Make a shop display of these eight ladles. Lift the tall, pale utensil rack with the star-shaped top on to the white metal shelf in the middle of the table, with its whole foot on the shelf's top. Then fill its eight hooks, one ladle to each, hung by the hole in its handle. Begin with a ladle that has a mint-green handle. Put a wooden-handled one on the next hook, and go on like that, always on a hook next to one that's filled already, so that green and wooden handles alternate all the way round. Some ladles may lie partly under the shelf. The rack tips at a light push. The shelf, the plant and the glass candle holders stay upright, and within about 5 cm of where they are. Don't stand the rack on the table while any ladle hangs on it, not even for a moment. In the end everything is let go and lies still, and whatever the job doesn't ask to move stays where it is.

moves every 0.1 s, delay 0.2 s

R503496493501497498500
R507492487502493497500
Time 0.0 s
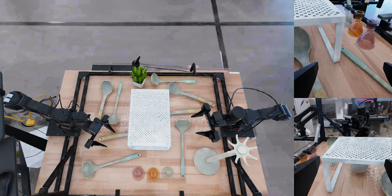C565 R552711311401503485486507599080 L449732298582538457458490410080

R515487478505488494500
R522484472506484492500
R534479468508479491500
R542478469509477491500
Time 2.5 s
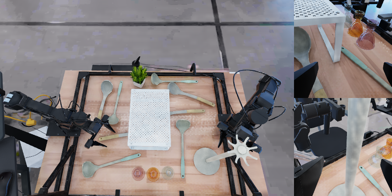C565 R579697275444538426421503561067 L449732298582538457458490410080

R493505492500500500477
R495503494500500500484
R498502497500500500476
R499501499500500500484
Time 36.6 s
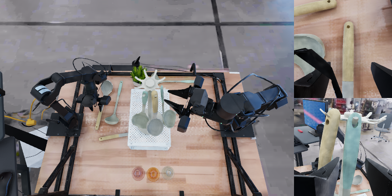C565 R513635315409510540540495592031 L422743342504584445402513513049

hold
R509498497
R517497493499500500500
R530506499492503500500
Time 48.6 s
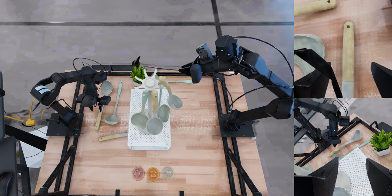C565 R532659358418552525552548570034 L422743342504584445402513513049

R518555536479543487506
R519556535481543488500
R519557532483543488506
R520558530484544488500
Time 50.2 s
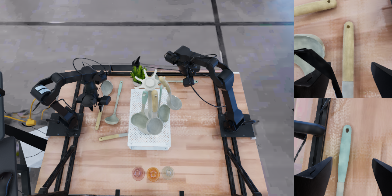C565 R564744397544590502504501400049 L422743342504584445402513513049

R500502500
hold
hold
hold
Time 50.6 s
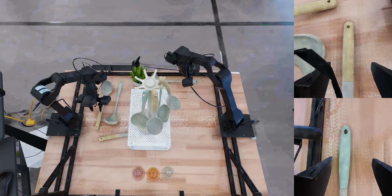C565 R565747398546589498498499400049 L422743342504584445402513513049

hold
R498504502
R497507503
R496511503500500499493
R496514504500500499493
R499516503500500499490
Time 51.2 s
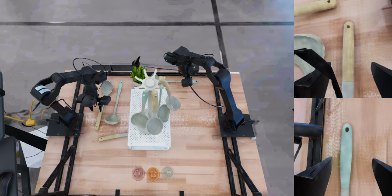C565 R564748398546589498498499400048 L422743342504584445402513513049

R501517503501500499494
R503514502
R503512501
R504509500
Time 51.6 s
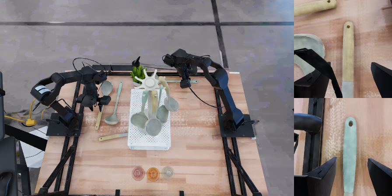C565 R564755399547588499498500400038 L422743342504584445402513513049

R505509500
R503507501
R503506500
R502504500
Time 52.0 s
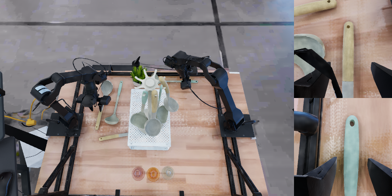C565 R565758400547588499497500400038 L422743342504584445402513513049

R503503499
R501502500500500500469
R501502500500500500469
R500501500500500500480
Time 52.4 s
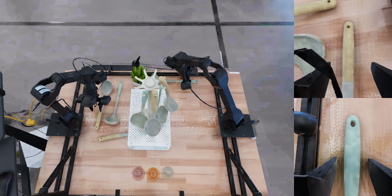C565 R566760400547588499497500400032 L422743342504584445402513513049

R500497501501500500488
R500498499500500500488
R500500499500500500488
hold
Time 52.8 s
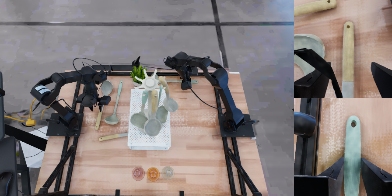C565 R566760399547588499497500400019 L422743342504584445402513513049

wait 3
R501490501500499501490 L500507497500501500496
R500480502 L500513494
R501469502501495507490 L501521490501501500490
R502463503501492512490 L501525487501501500492
R503461504504486518490 L501524487501501500493
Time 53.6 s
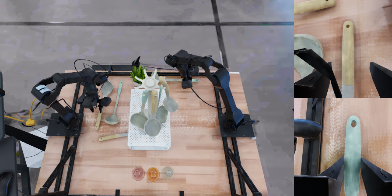C565 R566754400545589499499500400019 L422746341503584446402513514044

R501461505507482522490 L501521488
R494462503510478525490 L501515491
R487464503512476527490 L500510494
R478463501514475526490 L500506496
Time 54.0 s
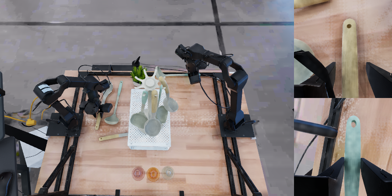C565 R567739401519597513517509402019 L422755336503585447402513516036

R471461503516475527490 L500505496
R465458500517475526490 L500503498500500500470
R462456499518475526490 L499501499500500500470
R460453495519475525490 L499500500499500500482
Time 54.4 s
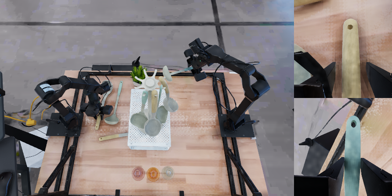C565 R557723403475592532540539417019 L422758334503585447402513516030

R460451492519474525490 L500500500500500501487
R462450488520474525490 L500500500500500501487
R463449485521474525490 L500500500500500500487
R467448481521475525490
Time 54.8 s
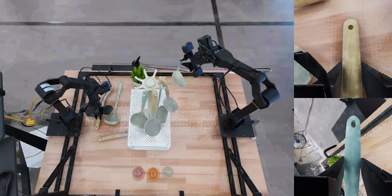C565 R542705401434566537544573447019 L422758334503584446402513515020

R469446477522474525490
R473445473523474524490
R475444470524473524490
R479445465524473523490
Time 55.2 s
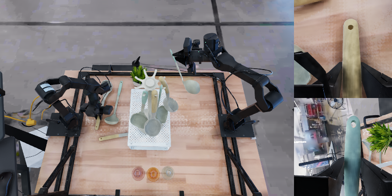C565 R528684394407528522525596486019 L422758334503584446402513515020

R481445463524473523490
R485446458525473522490
R488447456526473521490
R492450452527474519490
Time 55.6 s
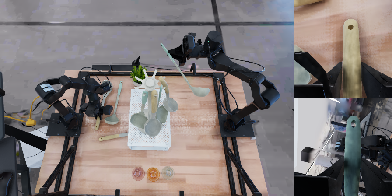C565 R519661381401494488491597523019 L422758334503584446402513516020

R495452450528475519490
R498456448528477519490
R499460445529478519490
R499471450525482517490
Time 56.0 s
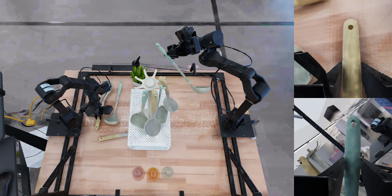C565 R515641361416481449454575547019 L422758334503584446402513516020

R498480456520486515490
R495491469513490511490
R494495477509493509490
R495500487504496505490
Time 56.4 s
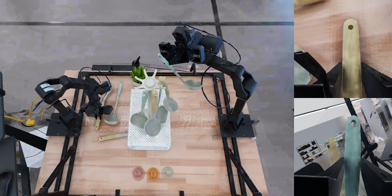C565 R514630342436485425428545553019 L422758334503584446402513516020

R497500493502498503490
R498500498
hold
hold
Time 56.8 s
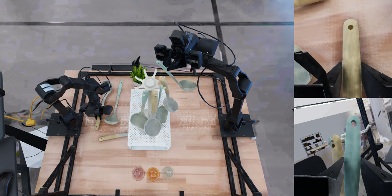C565 R512630337441486421422537551019 L422758334503584446402513516020

hold
hold
R498502498
R497504495500498500490
R496506493
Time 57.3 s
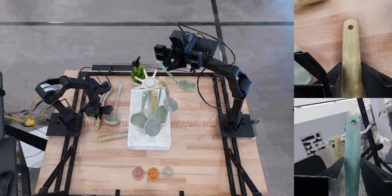C565 R512630337441486421422536551019 L422758334503584446402513516020

R497505492500497500490
R497505494
R497504495501499501490
R494505496506500508490
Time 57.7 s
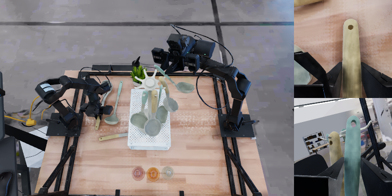C565 R510632335443486419421536549019 L422758334503584446402513516020

R490507497510501516490
R490507497512502520490
R490506499512502519490
R493503500507501511490
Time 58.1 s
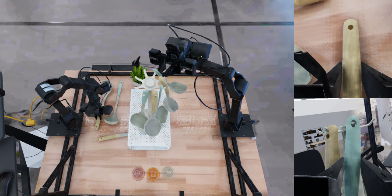C565 R508634333445486418418525551019 L422758334503584446402513516020

R497501500502500503490
hold
hold
hold
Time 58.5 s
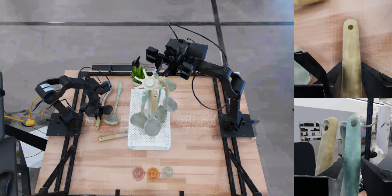C565 R505635333446486417416504554019 L422758334503584446402513516020

hold
R500500499500500500514 L501491500499499500490
R500500500500500500513 L502481500
R504499508500502499511 L509466497496494498490
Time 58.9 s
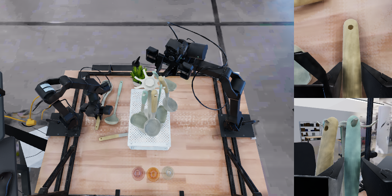C565 R505635333446486417416505554020 L422757334503584446402513515020

R509498517500505498500 L515455494493490496490
R516498523498509498500 L527447492489482493490
R521498524497512498500 L537445492486477491490
R521503512496514498500 L546446494485475490490
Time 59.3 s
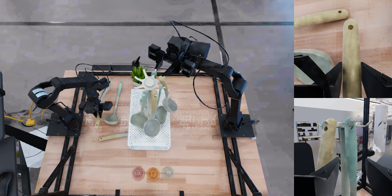C565 R508635337442486420418507557031 L427743333512580441402517504020

R519508500495514499500 L550448496485475489490
R519513491496516499505 L550448497484477489490
R521513490497517498505 L549447498483479490490
R522515487499519496508 L545445501481482491490
